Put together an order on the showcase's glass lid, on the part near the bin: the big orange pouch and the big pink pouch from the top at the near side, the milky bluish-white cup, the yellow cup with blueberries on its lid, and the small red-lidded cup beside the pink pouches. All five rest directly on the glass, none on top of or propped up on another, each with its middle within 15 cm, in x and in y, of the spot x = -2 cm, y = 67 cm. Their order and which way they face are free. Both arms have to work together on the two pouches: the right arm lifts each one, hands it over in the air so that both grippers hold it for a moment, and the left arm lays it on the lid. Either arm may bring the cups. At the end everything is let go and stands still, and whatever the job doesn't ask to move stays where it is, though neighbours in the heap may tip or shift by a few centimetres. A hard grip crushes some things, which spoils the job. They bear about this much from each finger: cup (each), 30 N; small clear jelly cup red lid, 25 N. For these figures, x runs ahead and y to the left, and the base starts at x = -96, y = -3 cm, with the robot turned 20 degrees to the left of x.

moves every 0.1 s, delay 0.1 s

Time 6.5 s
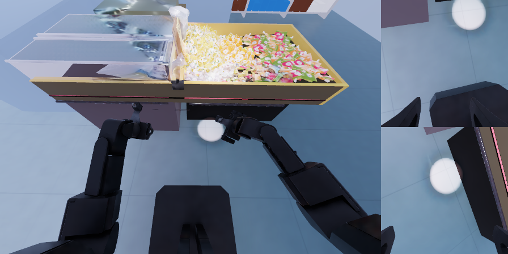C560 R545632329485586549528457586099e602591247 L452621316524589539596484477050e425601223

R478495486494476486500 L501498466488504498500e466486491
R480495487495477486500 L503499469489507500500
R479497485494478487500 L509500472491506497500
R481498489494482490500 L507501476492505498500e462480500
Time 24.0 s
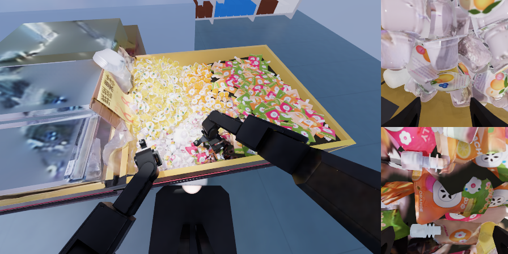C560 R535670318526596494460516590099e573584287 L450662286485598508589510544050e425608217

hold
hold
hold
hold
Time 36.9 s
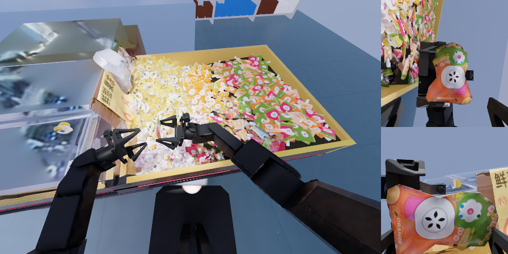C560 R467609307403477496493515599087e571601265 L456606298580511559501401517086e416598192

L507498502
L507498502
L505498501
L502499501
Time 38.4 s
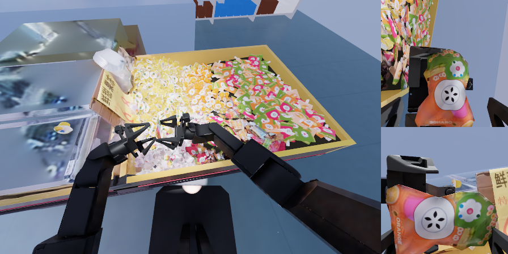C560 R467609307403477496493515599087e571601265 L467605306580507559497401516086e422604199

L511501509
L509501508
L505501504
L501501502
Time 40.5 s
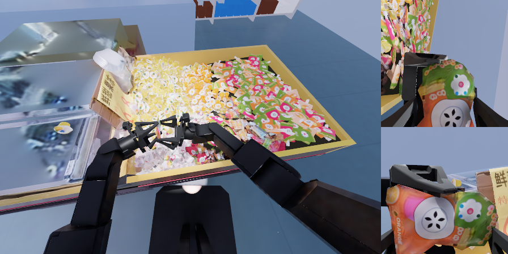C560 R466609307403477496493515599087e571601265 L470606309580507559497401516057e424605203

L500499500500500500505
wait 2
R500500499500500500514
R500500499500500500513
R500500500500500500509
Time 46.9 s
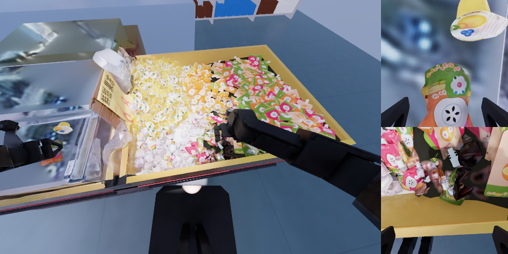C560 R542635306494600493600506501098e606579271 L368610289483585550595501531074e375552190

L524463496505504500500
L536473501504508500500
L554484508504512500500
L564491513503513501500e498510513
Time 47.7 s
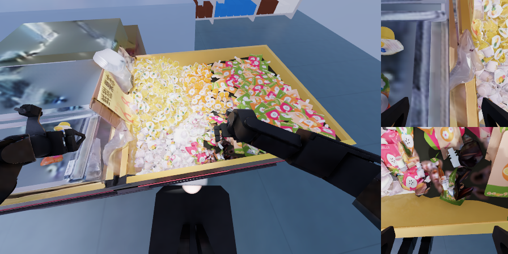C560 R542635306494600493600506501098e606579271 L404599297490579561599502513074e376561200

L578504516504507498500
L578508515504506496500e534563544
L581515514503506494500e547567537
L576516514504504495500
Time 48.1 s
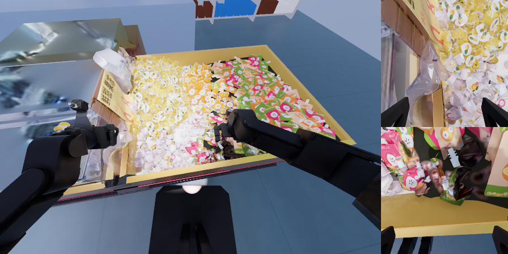C560 R542635306494600493600506501098e606579271 L432600303493574567600504507074e385580217

L571525515503505496500
L565534514502504497500
L555546512492499497500
L550554510482495495500
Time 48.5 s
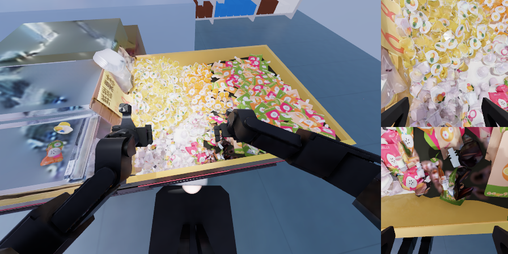C560 R542635306494600493600506501098e606579271 L457613308498574567600500503074e406598227

L537558513482493496500
L528565510482493497500
L520570504480493497500
L520569504481493497500
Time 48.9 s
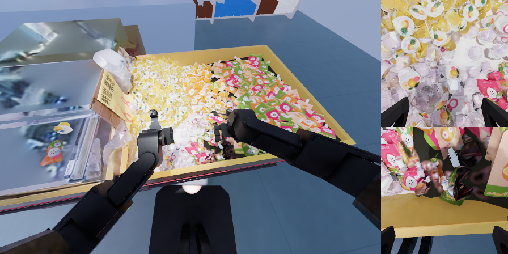C560 R542635306494600493600506501098e606579271 L469637312496588547599498513074e423607234

L514558505484493498500e534509509
L511552502486494498500e529506508
L505544501489495497500
L501539500491498499500
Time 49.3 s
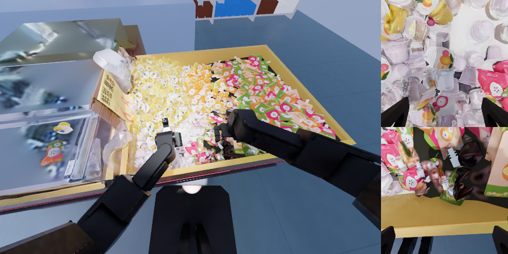C560 R542635306494600493600506501098e606579271 L474658313496595530598499518074e433609238

L499527500494498499500
L502519499496498498500
L503508500498498498500
L503502500
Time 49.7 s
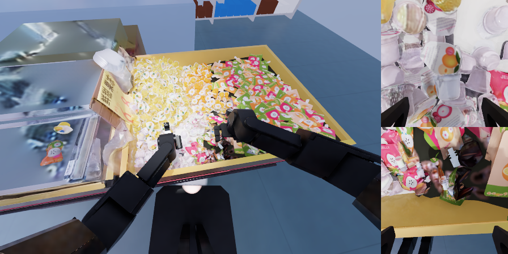C560 R542635306494600493600506501098e606579271 L473666313495597524598501519074e435610239

L504499502
L504499502
L504499501
L504499500
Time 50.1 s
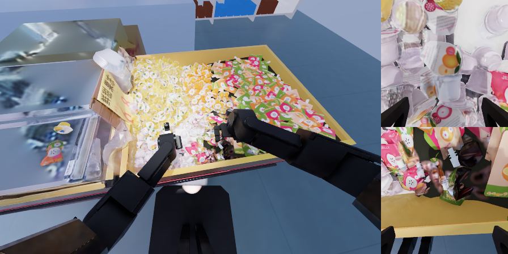C560 R542635306494600493600506501098e606579271 L473666313495597524598500520074e435610239

L502499500
hold
hold
L501499500500500499495
L501499500500500499495
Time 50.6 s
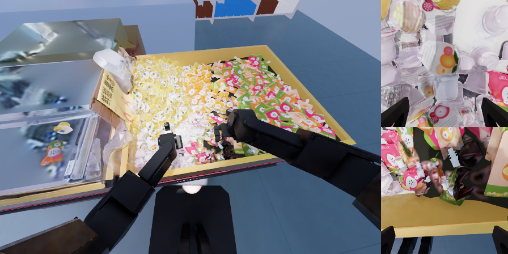C560 R542635306494600493600506501098e606579271 L474666313496597524598499521073e436610239

L500499500500500500490
L500499500500501500490
L500499500501501500490
L499499500500500500490
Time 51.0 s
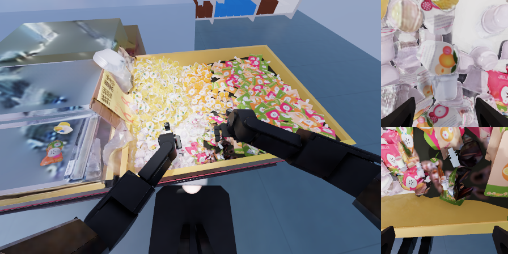C560 R542635306494600493600506501098e606579271 L474666313496597524598499520059e436610239

L499500499499500500493
hold
hold
hold
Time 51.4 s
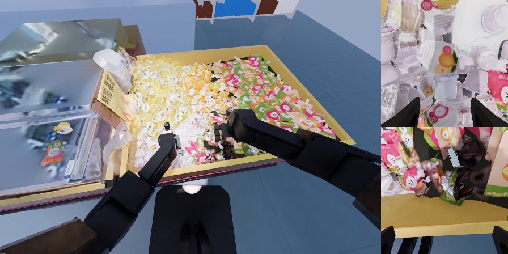C560 R542635306494600493600506501098e606579271 L474666313497597524598499520052e436610240

hold
L499507501497500499500
L499513501494500498500
L497518503493499499500
L499519502494499498500
L501519500496499499500
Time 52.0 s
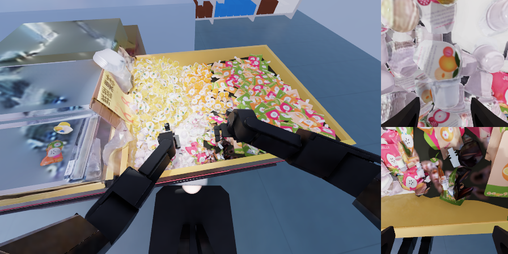C560 R542635306494600493600506501098e606579271 L473672314500599516598497520052e436610242

L501519499
L502517498
L502514498
L502508499
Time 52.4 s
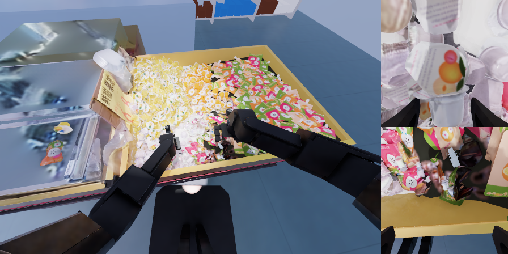C560 R542635306494600493600506501098e606579271 L473678314499599515598498520052e438610243

L502503500
L502501499
L502501499
L502501499
L502501499
L502501499
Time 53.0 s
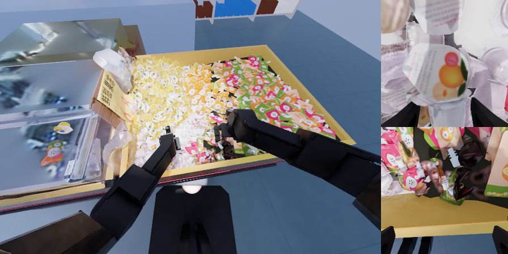C560 R542635306494600493600506501098e606579271 L473679314499599515598498521052e439610244

hold
hold
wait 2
L500499500500500500495
L500499500500500500495
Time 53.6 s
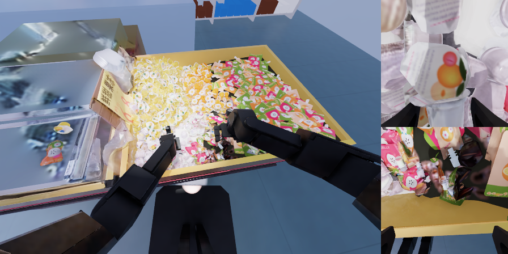C560 R542635306494600493600506501098e606579271 L474679314499599514598497521050e439610244

L500499500500500500492
L500499500500500500492
L500499500500500500492
L500499500500500500492
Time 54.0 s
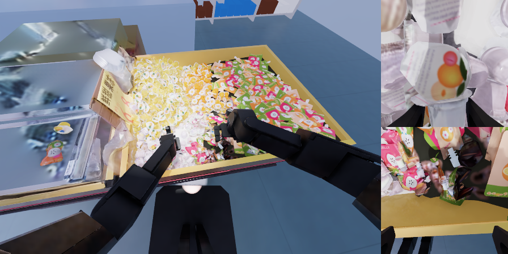C560 R542635306494600493600506501098e606579271 L474679314499599514598497521039e439610244

L500499500500500500492
L500499500500500500492
L500499500500500500492
L500499500501500500495
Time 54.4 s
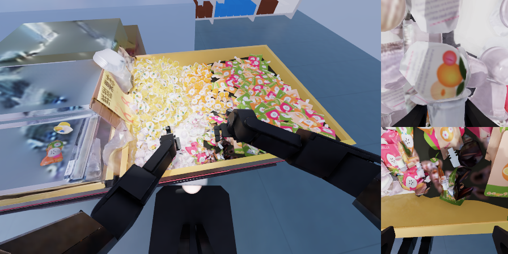C560 R542635306494600493600506501098e606579271 L474679314500599514598497521037e439610244

L500499500500500500506
hold
hold
hold
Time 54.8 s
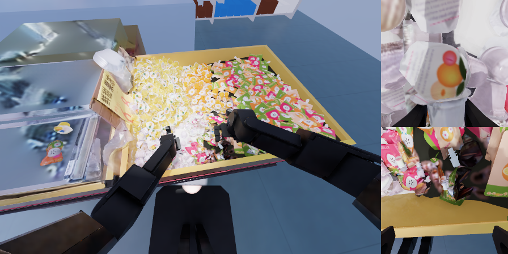C560 R542635306494600493600506501098e606579271 L474679313500599513598497521037e439610244

hold
L500492500
L500484500
L499473502505501501500
L497466505509501502500
L493454502512501503500
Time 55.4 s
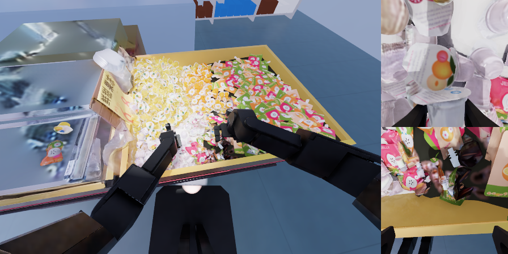C560 R542635306494600493600506501098e606579271 L476669316501598518597494523037e438610242

L489446498515502504500
L483437498519502504500
L476434497521502506500
L468436494520502506500
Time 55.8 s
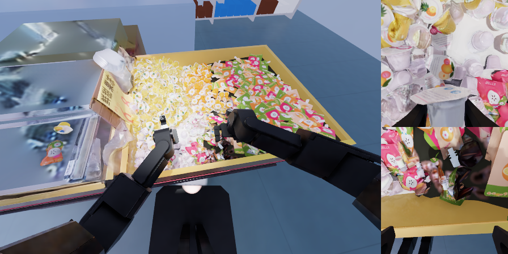C560 R542635306494600493600506501098e606579271 L469646317495591541597496522037e430609236

L464438492519501506500
L461439491519501506500
L461439492518501506500e467487475
L454441492519500507500e464483472
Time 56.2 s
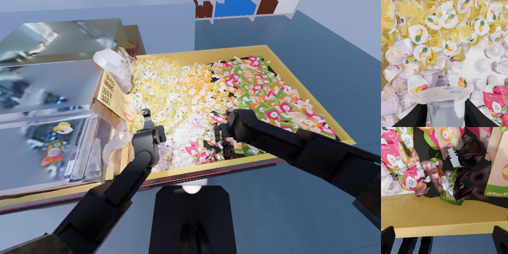C560 R542635306494600493600506501098e606579271 L456623314489577563598498519036e417604228

L450444493520499506500
L442453490516499507500
L439458490513499506500
L434466492505498504500
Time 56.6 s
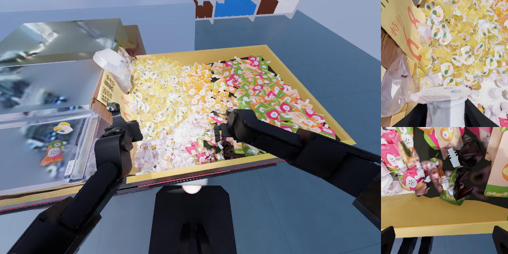C560 R542635306494600493600506501098e606579271 L436605313485559579598497521036e401595218

L431472491497498502500
L426476495497497503500
L425482494497497504500e465453473
L424492493495496504500e475458472
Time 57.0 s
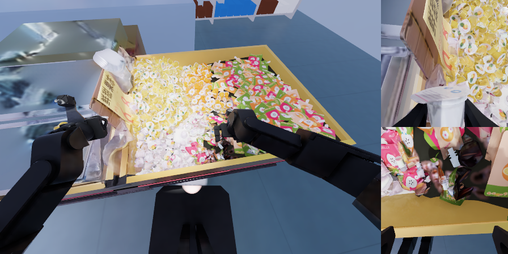C560 R542635306494600493600506501098e606579271 L408597310486565575597496522036e383576208

L420497494494495503500
L419497495494495503500
L417496495494494504500
L420499494493495502500
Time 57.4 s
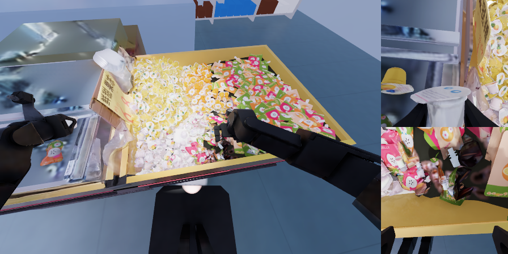C560 R542635306494600493600506501098e606579271 L380597309484570569597497525036e377563201

L420501494493495502500
L426508496492495502500e489480506
L436516497490496500500e489483514
L454524500490496498500
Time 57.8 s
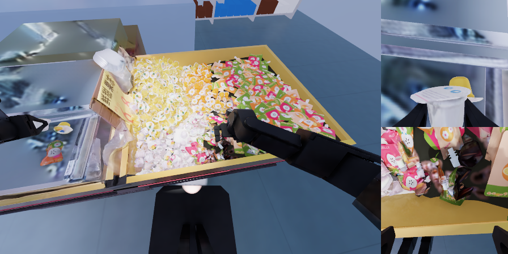C560 R542635306494600493600506501098e606579271 L356602307482578560596499530036e373556202

L466523506490497500500
L484522506492500499500
L490517503495500500500
L492511502
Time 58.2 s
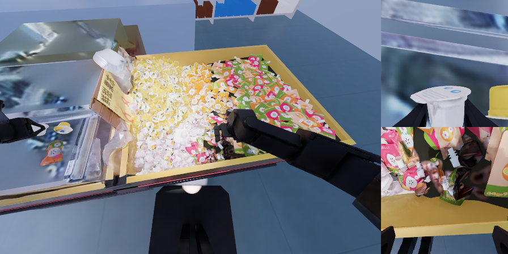C560 R542635306494600493600506501098e606579271 L350610308483583553595499531036e371555207

L495508503
L496503502
L498500501
L499499502
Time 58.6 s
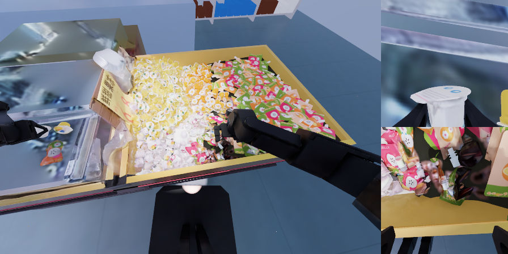C560 R542635306494600493600506501098e606579271 L349612309483583553595499532036e371556208

L499498502
L499499502
L499498502
L499498501
L498498501
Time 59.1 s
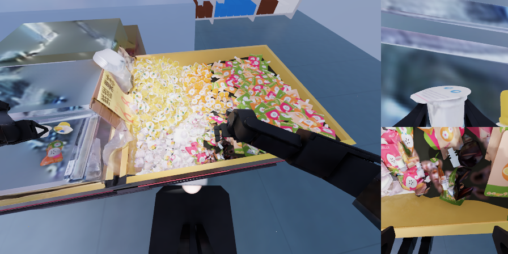C560 R542635306494600493600506501098e606579271 L349612309483583553595499531036e371555209

L499498501
L499498501
L499498500
L499498500
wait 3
L500499500500500500517
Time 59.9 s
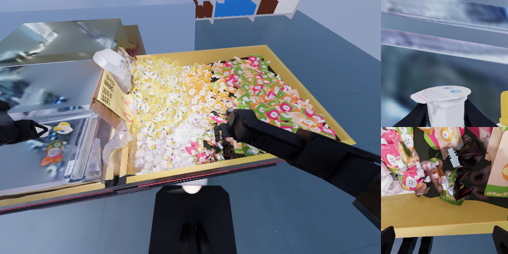C560 R542635306494600493600506501098e606579271 L349612309483583553595500531036e371555209

L499499500500500500517
L500499500500500500511
hold
hold
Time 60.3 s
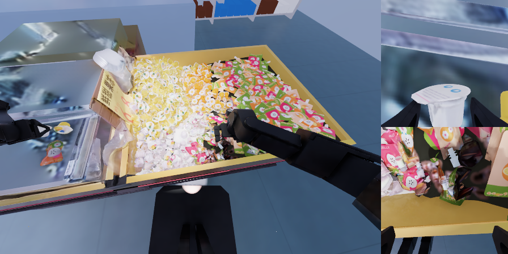C560 R542635306494600493600506501098e606579271 L349612309483583553595500531051e371555208

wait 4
L501491498
L502482495502500500500
L507467493504501501500
L511458490505501501500
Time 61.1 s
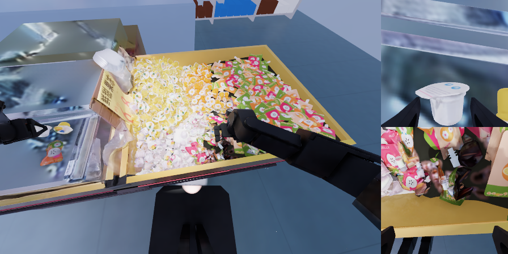C560 R542635306494600493600506501098e606579271 L349607307481582554595501532051e371554206

L529465493504504500500
L544477494503507500500
L563492494501510499500
L573501490500509498500
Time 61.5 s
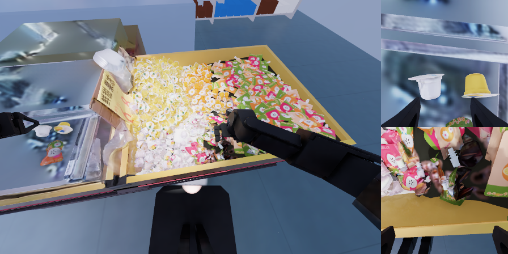C560 R542635306494600493600506501098e606579271 L362595306484580558597501525051e372553201

L581505493500511498500e512522493
L586508494500513498500e510524501
L585508501502510496500
L583504506503509498500
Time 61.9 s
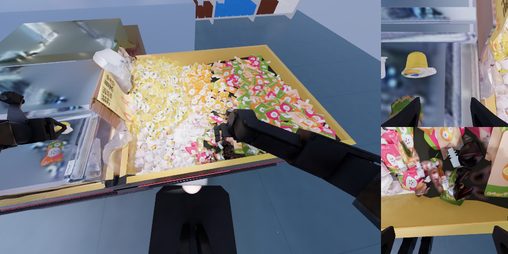C560 R542635306494600493600506501098e606579271 L393597304488579560599504514051e375562203

L584505509504508497500
L586509509504507495500
L586511512504506495500e532558539
L585512514504506495500e542560541
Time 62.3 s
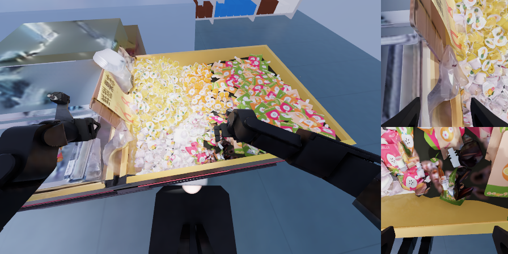C560 R542635306494600493600506501098e606579271 L417599307489576564599506509051e382574214

L585515516504506494500
L580517515504506495500
L576526516502505495500
L572534516501503497500
